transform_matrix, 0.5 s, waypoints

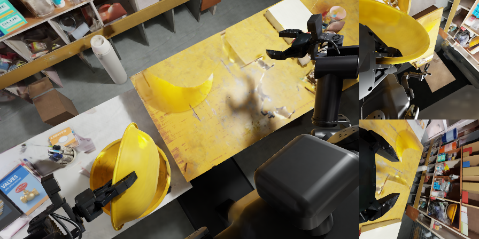R 481 -452 363, 76 30 -58, 37 -93 2, 103. L 274 306 491, 10 -94 -34, -49 -34 80, 17. Camera 199 179 1153, 22 -14 -97, -51 -86 0
right matrix: 0.531 0.375 0.760 0.481 0.228 -0.927 0.298 -0.452 0.816 0.015 -0.578 0.363; gripper: 0.103
left matrix: 0.865 -0.492 0.097 0.274 -0.087 -0.338 -0.937 0.306 0.494 0.802 -0.335 0.491; gripper: 0.017

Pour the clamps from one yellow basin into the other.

left matrix: 0.894 -0.357 0.270 0.291 0.158 -0.314 -0.936 0.346 0.419 0.880 -0.224 0.488; gripper: 0.000
